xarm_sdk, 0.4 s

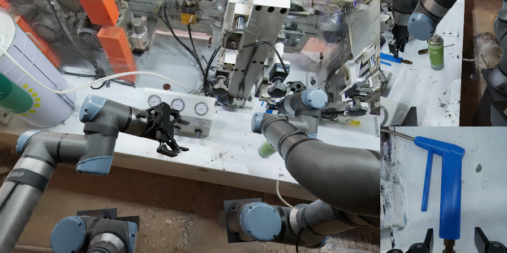R 465 -505 52, 32 5 -95, -35 -92 -17, 53. L 273 -90 308, -8 -77 -63, -99 10 0, 88. Camera 39 -81 994, 37 -2 -93, -7 -100 0
right.set_servo_cartesian([465.3, -505.4, 52.3, -169.9, -16.1, -23.8])
right.set_gripper_position(511)
left.set_servo_cartesian([273.2, -90.1, 307.6, -179.8, -51.0, -96.0])
left.set_gripper_position(849)

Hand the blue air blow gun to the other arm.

right.set_servo_cartesian([474.9, -498.3, 28.5, -169.6, -12.2, -26.0])
right.set_gripper_position(510)
left.set_servo_cartesian([273.4, -90.3, 307.7, -179.6, -50.9, -96.1])
left.set_gripper_position(850)
